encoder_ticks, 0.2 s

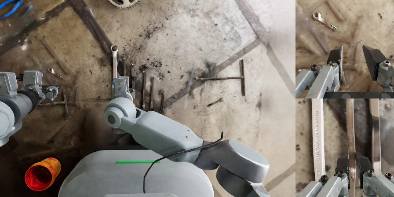R joints -46 82 -42 75 83 -19 64, 312 63 17, 27 2 -96, 5 -100 0, 11. L joints 56 -19 23 -112 -97 26 -41, 312 324 153, 28 0 -96, 0 -100 0, 30. Camera 297 3 789, -4 -6 -100, 1 -100 6
1522,2986,1567,2902,2996,1831,2776,11,2684,1835,2314,775,944,2348,1580,30

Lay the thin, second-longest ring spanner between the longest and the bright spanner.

1534,2984,1551,2897,3010,1842,2773,30,2684,1835,2314,775,944,2348,1580,30
